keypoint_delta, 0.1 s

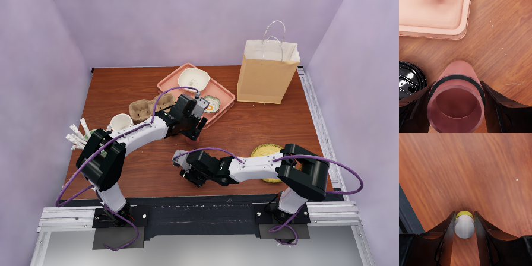R -33 918 312, -61 76 24, 38 1 93, 25. L -26 859 497, 39 78 49, 79 -1 -62, 59. Camera 947, 0 87 49, 100 0 0

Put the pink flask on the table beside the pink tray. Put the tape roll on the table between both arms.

R504505497514503522495503475 L500501500468501524532501474
